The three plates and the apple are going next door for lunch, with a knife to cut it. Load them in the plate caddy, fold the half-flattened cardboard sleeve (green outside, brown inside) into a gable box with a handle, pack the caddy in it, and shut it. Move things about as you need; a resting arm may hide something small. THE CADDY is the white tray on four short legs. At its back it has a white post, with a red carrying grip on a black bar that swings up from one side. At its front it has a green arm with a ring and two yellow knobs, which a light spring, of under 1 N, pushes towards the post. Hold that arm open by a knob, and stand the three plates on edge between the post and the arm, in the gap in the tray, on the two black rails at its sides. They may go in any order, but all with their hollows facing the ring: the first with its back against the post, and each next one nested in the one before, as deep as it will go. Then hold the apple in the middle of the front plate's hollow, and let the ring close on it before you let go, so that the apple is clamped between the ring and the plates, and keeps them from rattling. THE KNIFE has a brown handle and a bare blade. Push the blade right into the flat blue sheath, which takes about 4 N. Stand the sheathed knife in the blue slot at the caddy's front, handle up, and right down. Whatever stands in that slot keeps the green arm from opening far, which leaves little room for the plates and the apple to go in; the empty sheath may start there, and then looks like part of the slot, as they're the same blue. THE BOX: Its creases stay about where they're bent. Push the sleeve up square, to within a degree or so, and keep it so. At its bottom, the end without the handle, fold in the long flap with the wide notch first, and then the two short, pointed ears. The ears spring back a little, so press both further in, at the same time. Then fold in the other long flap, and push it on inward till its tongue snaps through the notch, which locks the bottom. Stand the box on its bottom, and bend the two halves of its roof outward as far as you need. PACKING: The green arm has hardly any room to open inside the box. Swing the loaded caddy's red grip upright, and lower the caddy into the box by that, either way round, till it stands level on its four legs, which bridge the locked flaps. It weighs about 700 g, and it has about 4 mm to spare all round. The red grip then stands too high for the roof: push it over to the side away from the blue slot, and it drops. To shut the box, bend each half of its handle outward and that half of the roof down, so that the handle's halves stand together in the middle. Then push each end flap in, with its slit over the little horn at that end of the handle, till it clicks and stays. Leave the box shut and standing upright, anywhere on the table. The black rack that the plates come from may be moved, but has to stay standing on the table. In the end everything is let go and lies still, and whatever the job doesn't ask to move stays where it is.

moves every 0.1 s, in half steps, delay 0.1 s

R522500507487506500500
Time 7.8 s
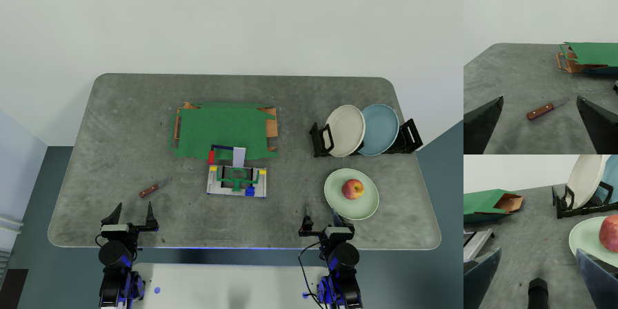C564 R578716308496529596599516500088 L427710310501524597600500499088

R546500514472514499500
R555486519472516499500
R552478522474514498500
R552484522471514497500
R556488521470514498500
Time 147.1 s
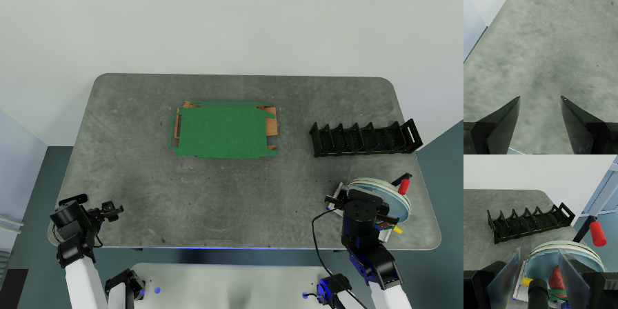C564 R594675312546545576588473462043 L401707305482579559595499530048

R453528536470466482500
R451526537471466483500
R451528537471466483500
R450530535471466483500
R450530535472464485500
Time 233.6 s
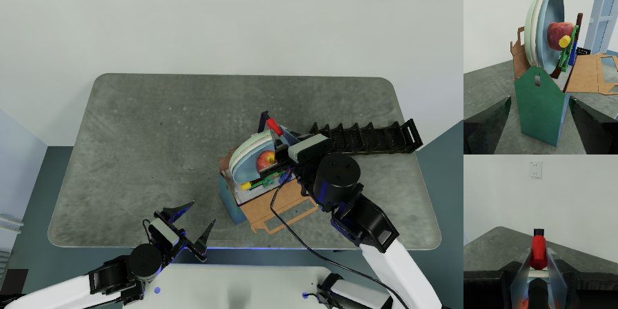C564 R528625329459523588591498542018 L485671295565524572574501432070

R500530500
R499560503
R499556503
R499556503
R501554502
R501542502
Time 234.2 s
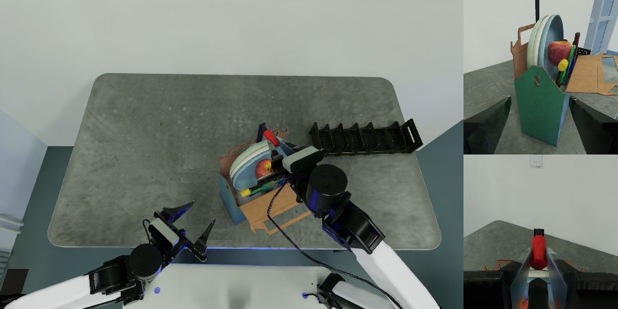C564 R528638329460524588591498542018 L485671295565524572574501432070

R498548501
R498556501
R498546501
R499550503
R499556503
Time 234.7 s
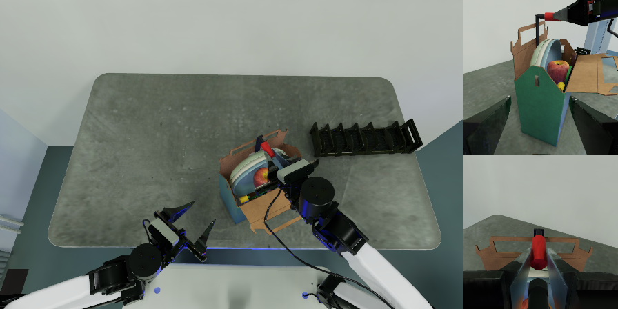C564 R528653329460524588591498542018 L485671295565524572574501432070

R499544503
R498542501
R498536501
R498530501
R499526503
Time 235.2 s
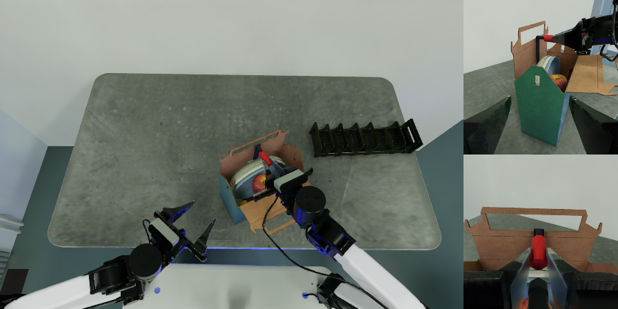C564 R528667329460524588591498542018 L485671295565524572574501432070

R499522503
R498514501
R498510501
R498510501
R498510501
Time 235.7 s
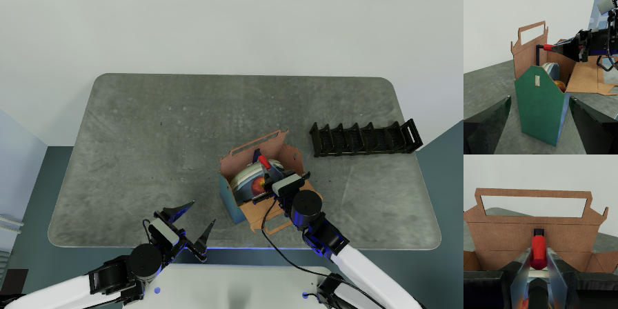C564 R528672329460523589591498542018 L485671295565524572574501432070

R498512501
R498514501
R498514501
R498514501
R497516499495498496531
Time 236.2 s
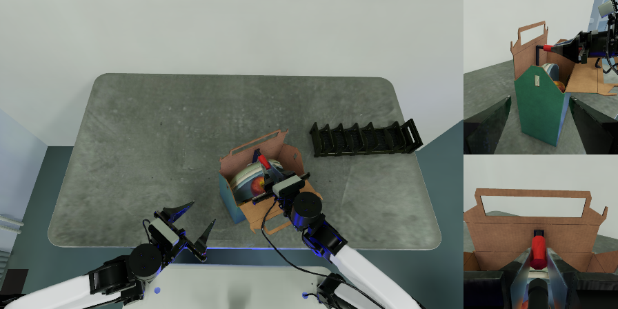C564 R529672329459520589591499542018 L485671295565524572574501432070

R497518499495498496531
R499528498495498494524
R499562498484498486505
R499570498480498483500
R499570498479498482500
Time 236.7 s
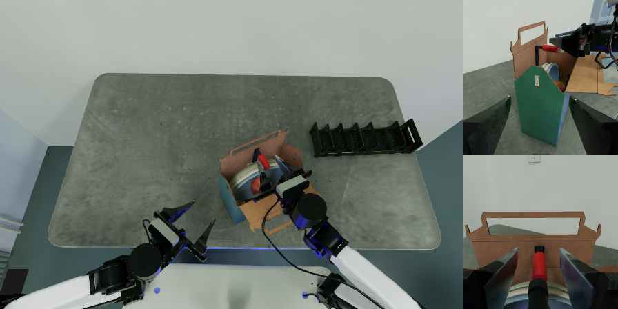C564 R528665330459511590591502541047 L485671295565524572574501432070

R499570498479500482500
R501570497479500482500
R498568496480498483500
R499568498480498483500
R499568498480498483500
R501570497479498482500
R501570497479498482500
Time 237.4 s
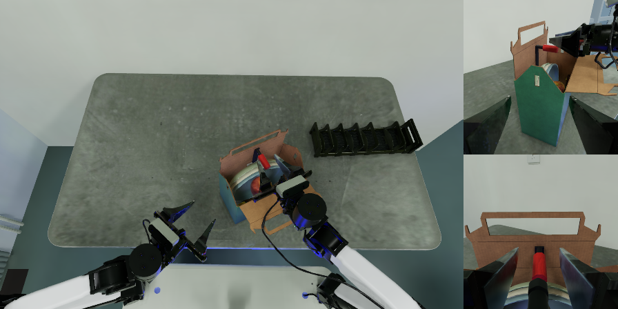C564 R529665330459510591591502541047 L485671295565524572574501432070

R501570497479498482500
R498570496479498482500
R498570496479498482500
R498570496479498482500
R500500500500500500500
hold
R500510500
R498536501488500490500
R496544502485500488500
R498544501486500487500
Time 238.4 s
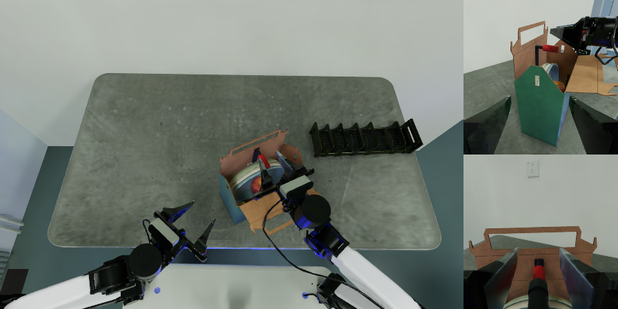C564 R529660330459503591591504541047 L485671295565524572574501432070

R498544501486498487500
R498546501485498488500
R498546501485500488500
R498546501485500488500
R498546501486498487500
R496546502486498487500
R498546501486500489500
R497544499486500489500
R496546500485498488500
R496546502486498487500
R498546501486498487500
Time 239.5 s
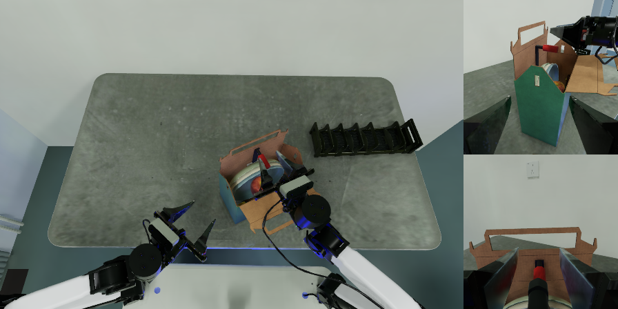C564 R529659330459502591591504541047 L485671295565524572574501432070

R496570502473498478500
R493594499459498469500
R490610498452496464500
R491614496449496463500
R485596488460496471500
R477578478468498478500
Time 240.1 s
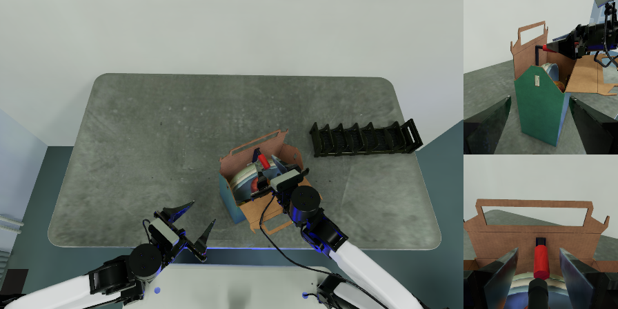C564 R527670330460526588591499542047 L485671295565524572574501432070

R471560475478498484500
R470550477484500486500
R473546478486502487500
R478544480486502487500
R485542483487502489500
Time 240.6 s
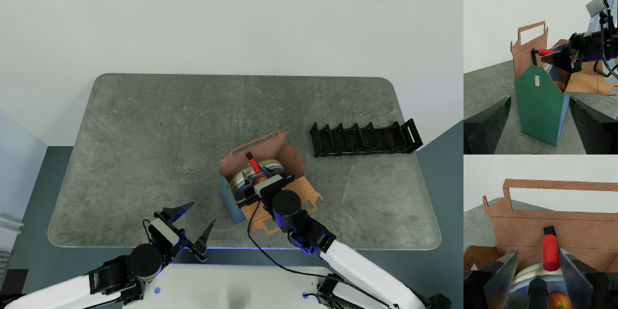C564 R517674326459532585590498544047 L485671295565524572574501432070

R494542489487502489500
R495542491488502486500
R494538489489502488500
R494540488489500488500
R494540489489500488500
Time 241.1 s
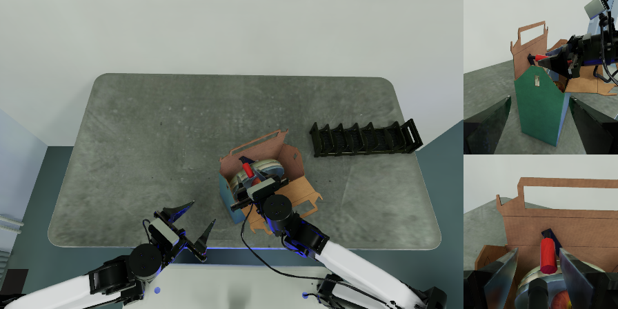C564 R514674324459532585590499544047 L485671295565524572574501432070

R493540490488500486500
R495540491490500485500
R503540492490502485500
R506540495490502485500
R507540496488500486500
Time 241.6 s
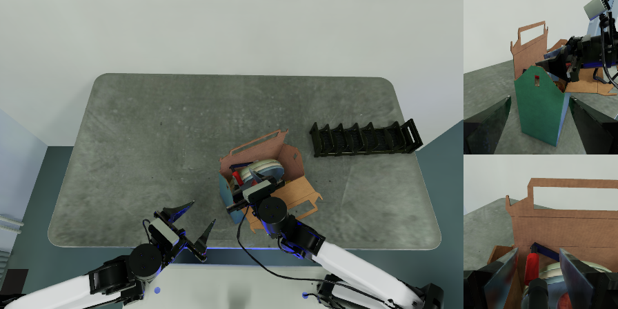C564 R512674323459532585590499543047 L485671295565524572574501432070

R507540496488500486500
R506540495488500486500
R508542494488500486500
R508542494490500485500
R506542495489500483500
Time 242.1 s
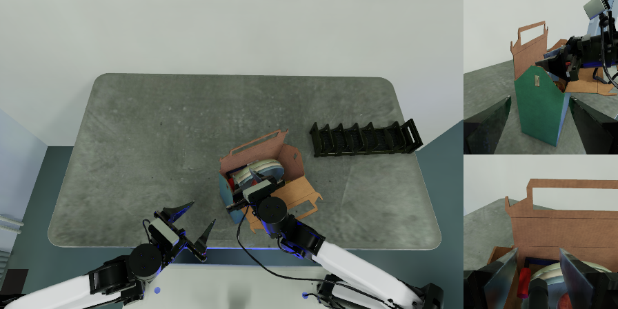C564 R512674323459532586590500543047 L485671295565524572574501432070

R506542495489500483500
R508542494489500483500
R508542494490500485500
R509542495490500485500
R509542495490500485500
R508544494487500484500
R508544494487500484500
R500500500500500500500
R500500500
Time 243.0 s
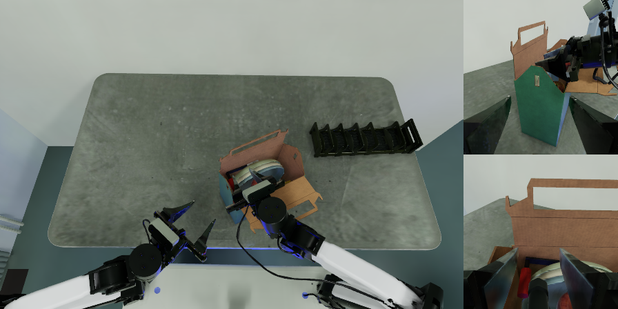C564 R511674323459531586590500543047 L485671295565524572574501432070

R502512499
R504534495491500487500
R504542495489500483500
R504542495489500483500
R505542497489500483500
R505542497489500483500
R504544495489500483500
R505544497487500484500
R505544497487500484500
R504544495489500483500
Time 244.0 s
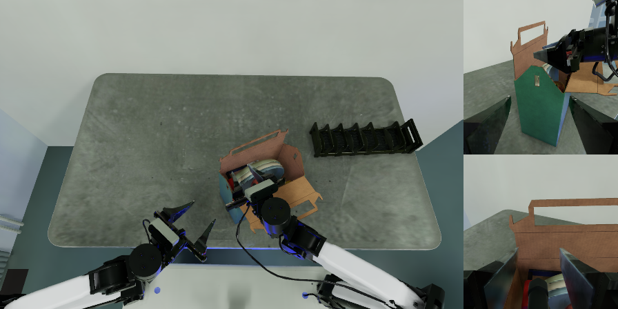C564 R511669324458525587590504543047 L485671295565524572574501432070

R504544495490500485500
R505544497490500485500
R505544497490500485500
R505546497489498483500
R507546496487500484500
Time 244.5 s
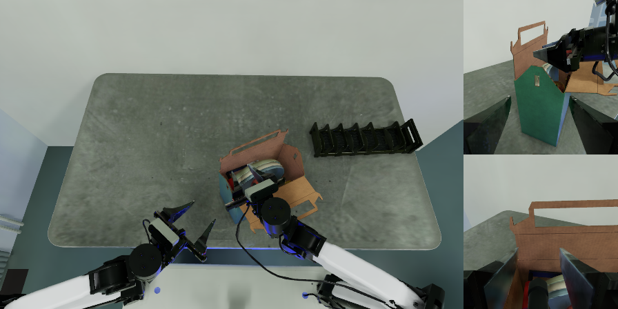C564 R511668324458524587590504543047 L485671295565524572574501432070

R504548495487498484500
R504548495489498483500
R504546495489498483500
R506546495489500483500
R506546495489500483500
R521522489489500483500
R539498484487500484500
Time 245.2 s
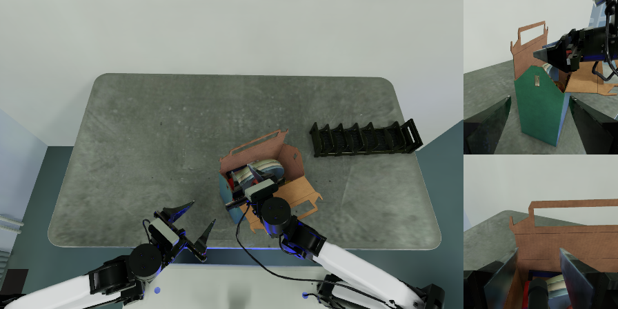C564 R512668323458525587590504543047 L485671295565524572574501432070

R551480480490500485500
R533504485489498483500
R543528496485498481460
R561534504485498481460
R568526505488498481467
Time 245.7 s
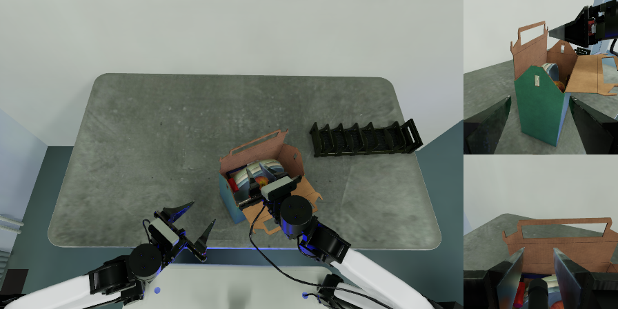C564 R523658323458525588591505542013 L485671295565524572574501432070

R566532511489496483487
R566544513485494485500
R569548516485496485500
R545554508483494484500
R544554506482492487500
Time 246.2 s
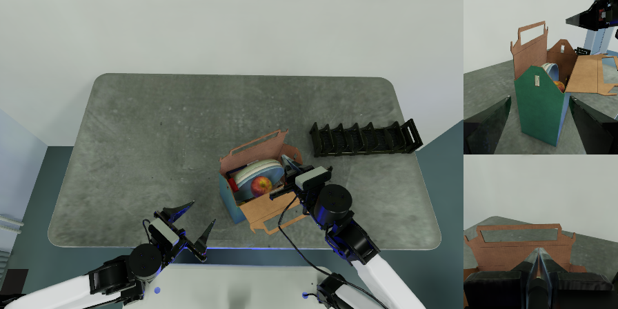C564 R539655328460523589591502540000 L485671295565524572574501432070

R556554512482492487500
R568552514483492489500
R541552506481492490500
R538556503478482489500
R552562509477474485500
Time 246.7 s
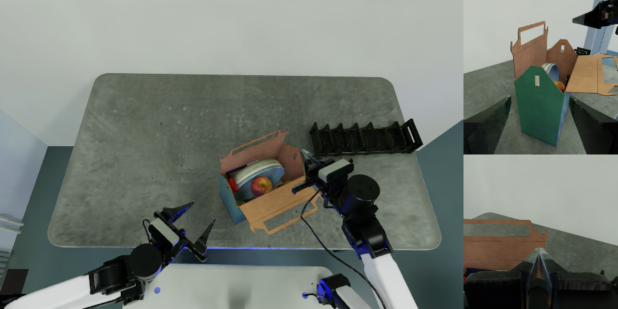C564 R552656332458525587590499543000 L485671295565524572574501432070

R538556503478478489500
R520552494479474490500 L492502524499510503460
R522550495479470490500 L486502548496520505460
R530558498477464490500 L487502554497530506460
R529562494474458489500 L494504548496536509463
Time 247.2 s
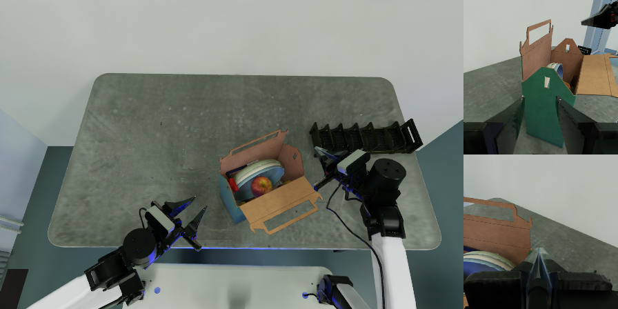C564 R563661336446533577580492560000 L482672304569527567569500428025

R524560490474454489500 L494504548497538508476
R522558486475454491500 L492502549497538508494
R520556483474456493500 L494502544499534507500
R514548479476462497500 L494502537498528505500
R508540476478468500500 L495502530500524504500
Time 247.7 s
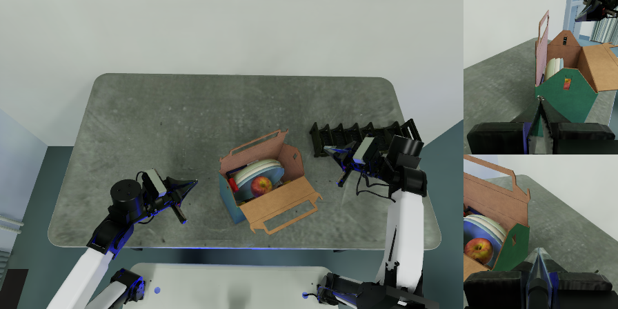C564 R571669340431547555557488581000 L479673318581534548551500414000

R498528474479480504500 L497502515499516503500
R491520473481490507500 L497502511499512503500
R489512474483496511500 L496500513499510503500
R491512478481498512500 L495502516499510503500
R489512479481498512500 L498504513499510503500
